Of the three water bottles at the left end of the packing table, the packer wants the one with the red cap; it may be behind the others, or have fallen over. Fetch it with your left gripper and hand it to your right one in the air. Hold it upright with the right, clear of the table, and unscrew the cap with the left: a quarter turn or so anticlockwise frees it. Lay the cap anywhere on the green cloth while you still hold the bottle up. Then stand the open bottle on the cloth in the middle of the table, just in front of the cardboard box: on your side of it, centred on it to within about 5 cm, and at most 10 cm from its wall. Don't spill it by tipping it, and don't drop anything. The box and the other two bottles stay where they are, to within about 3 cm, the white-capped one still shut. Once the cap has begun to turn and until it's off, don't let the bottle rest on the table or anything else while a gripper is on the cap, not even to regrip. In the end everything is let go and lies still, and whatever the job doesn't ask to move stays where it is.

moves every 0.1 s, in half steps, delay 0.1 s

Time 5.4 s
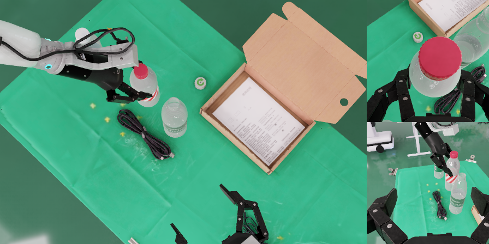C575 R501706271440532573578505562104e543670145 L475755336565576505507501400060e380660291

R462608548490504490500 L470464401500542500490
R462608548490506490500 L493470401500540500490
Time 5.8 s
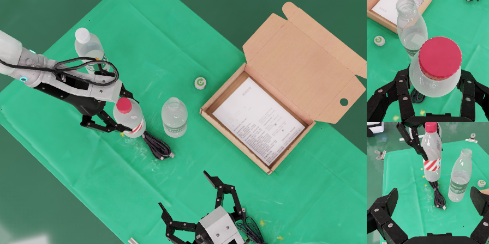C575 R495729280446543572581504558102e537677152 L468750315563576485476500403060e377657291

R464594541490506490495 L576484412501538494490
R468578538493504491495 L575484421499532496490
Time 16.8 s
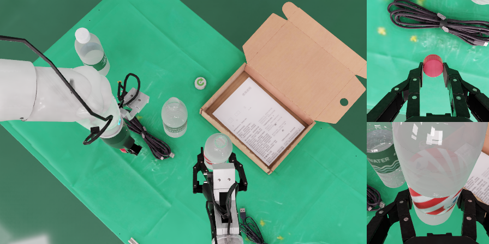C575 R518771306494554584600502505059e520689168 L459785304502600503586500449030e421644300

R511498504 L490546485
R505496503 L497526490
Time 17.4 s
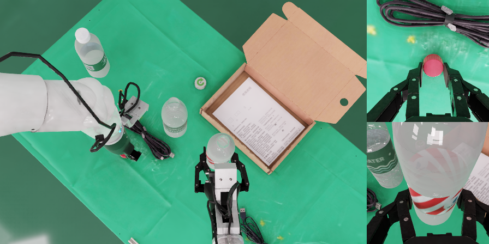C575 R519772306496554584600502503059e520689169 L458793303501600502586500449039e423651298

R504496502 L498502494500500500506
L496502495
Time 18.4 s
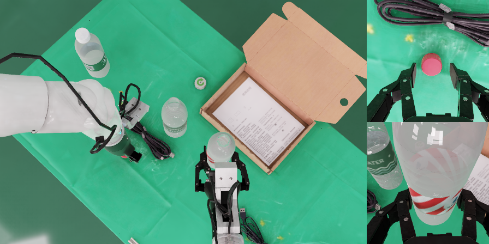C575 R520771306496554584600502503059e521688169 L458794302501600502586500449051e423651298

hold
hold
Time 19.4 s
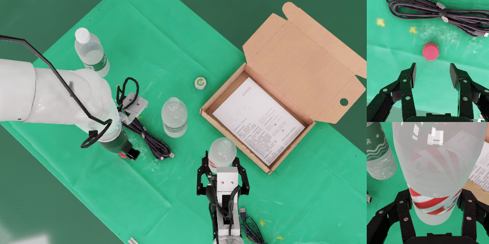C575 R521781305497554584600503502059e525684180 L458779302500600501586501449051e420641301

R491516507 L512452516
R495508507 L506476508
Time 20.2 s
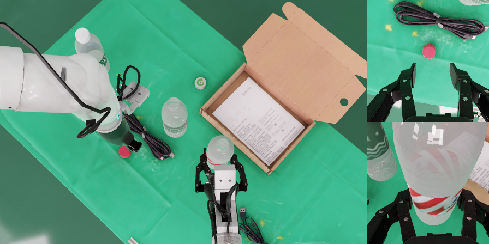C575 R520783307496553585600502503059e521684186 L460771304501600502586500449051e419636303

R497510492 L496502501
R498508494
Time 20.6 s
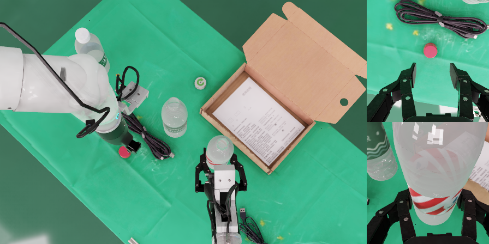C575 R520783308496553585600501504059e521684186 L460771304501600502586500449051e418636303

R499506496
R499506496
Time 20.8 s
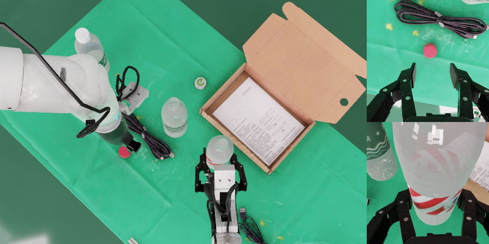C575 R520783308496553585600502504059e521684186 L460771304501600502586500449051e418636303

R499506496
R499506496
R499506496
R499504496
R499504496
R499506496
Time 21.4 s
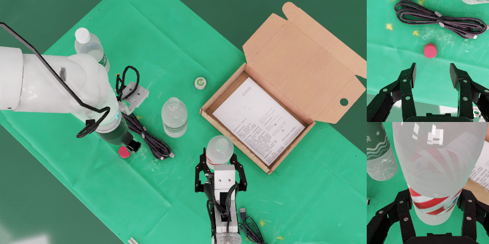C575 R520783307496553585600502503059e521684186 L460771304501600502586500449051e418636303

R500506497
R500504497
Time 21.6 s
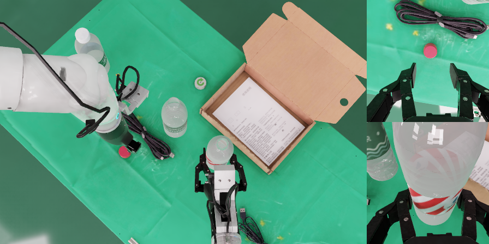C575 R520783307496553585600502503059e521684186 L460771304501600502586500449051e418636303

R499504496
R499504496
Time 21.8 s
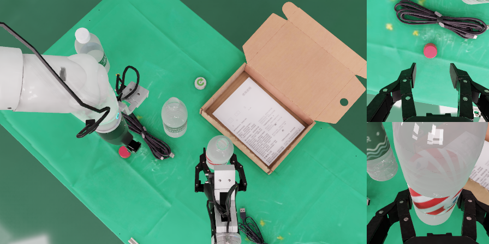C575 R520783307496553585600502503059e521684186 L460771304501600502586500449051e418636303

R502504496499500498522
R502504496499500498522
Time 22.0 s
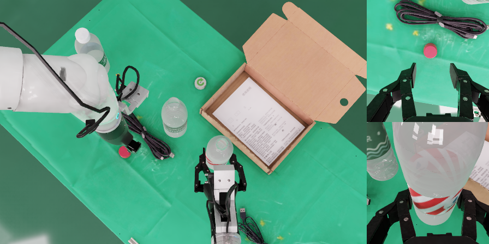C575 R520783307496553585600502504060e521684186 L460771304501600502586500449051e418636303

R503500495500500500529
R505480506503500500516
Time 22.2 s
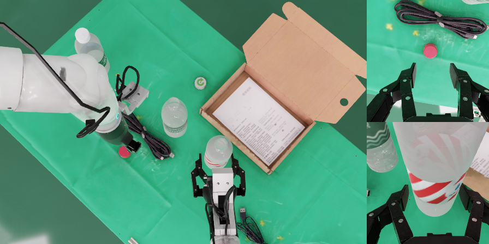C575 R519786305496555584600502504079e521685185 L460771304501600502586500449051e418636303

R505466481502500499510
R509454457
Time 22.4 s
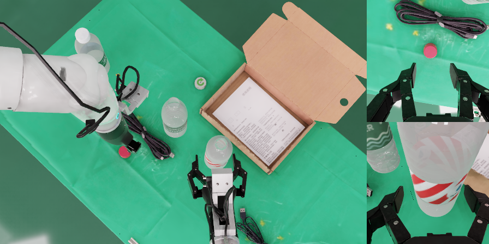C575 R518784305495554584600501505090e523685182 L460771304501600502586500449051e418636303

R521454430
R526456416
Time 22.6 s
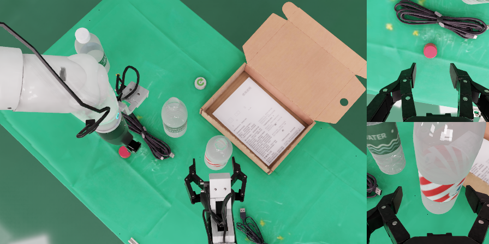C575 R517779300495554584600501505092e527685173 L460771304501600502586500449051e418636303

R521464430
R515478445
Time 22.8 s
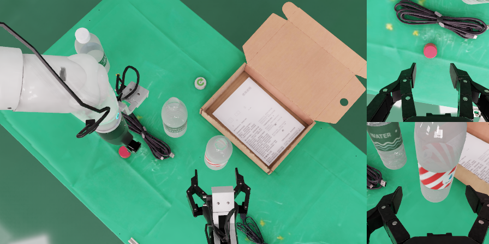C575 R519774293495554584600501505092e528685161 L460771304501600502586500449051e418636303

R510486474
R509492495
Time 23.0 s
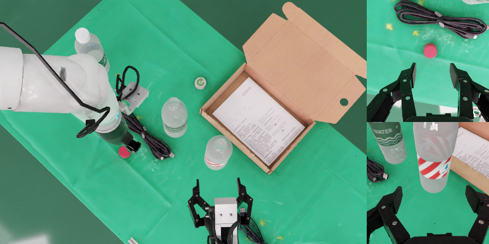C575 R519773288495554584600502504092e527685154 L460771304501600502586500449051e418636303

R509490505
R506488508e509494505
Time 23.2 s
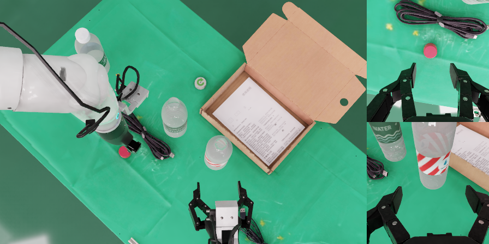C575 R520774286496555583600502504092e527685153 L460771304501600502586500449051e418636303

R507488509e511494507
R511486511
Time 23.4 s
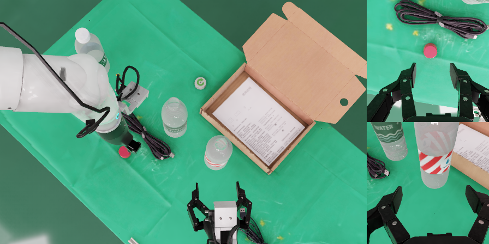C575 R519774286495555583600502504092e527685153 L460771304501600502586500449051e418636303

R509490508
R502496503
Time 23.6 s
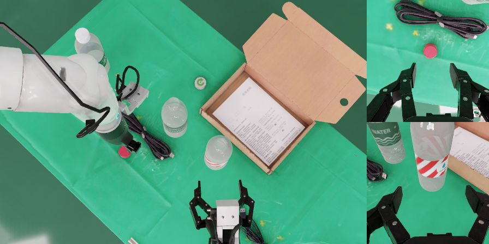C575 R520772287496554584600502504092e527685154 L460771304501600502586500449051e418636303

hold
hold
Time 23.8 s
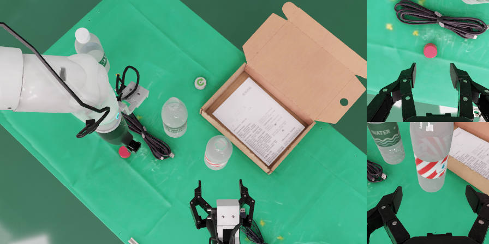C575 R520772287496554584600502503092e528685154 L460771304501600502586500449051e418636303

hold
hold
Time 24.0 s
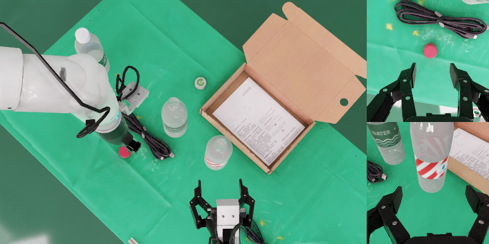C575 R520772288496554584600502503092e528685154 L460771304501600502586500449051e418636303

hold
hold
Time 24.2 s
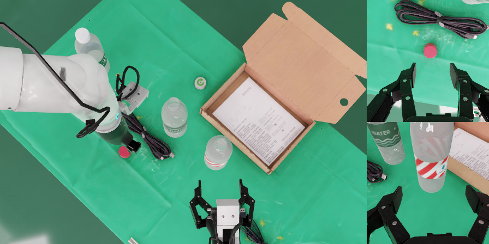C575 R520772288496554584600501503092e528685154 L460771304501600502586500449051e418636303

hold
hold
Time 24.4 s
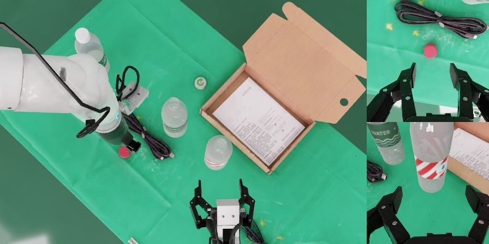C575 R520772287496554584600501503092e528685154 L460771304501600502586500449051e418636303

hold
hold
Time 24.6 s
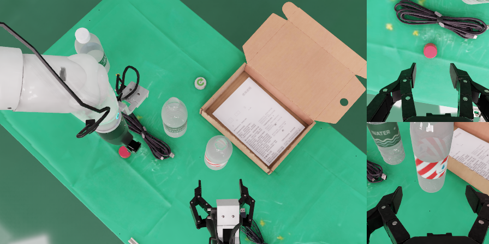C575 R520772287496554584600501503092e528685154 L460771304501600502586500449051e418636303

hold
hold
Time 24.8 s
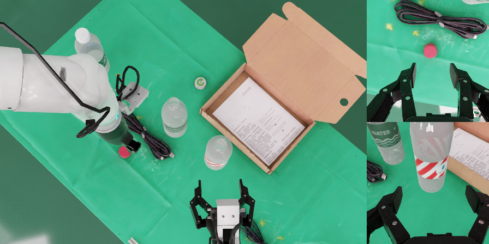C575 R520772287496554584600501503092e528685154 L460771304501600502586500449051e418636303

hold
hold
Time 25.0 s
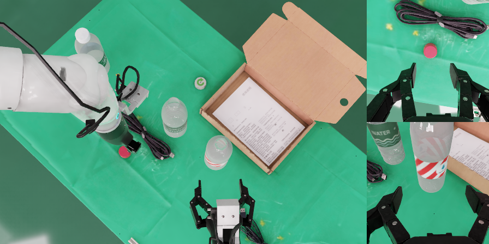C575 R520772287496554584600501503092e528685154 L460771304501600502586500449051e418636303

done
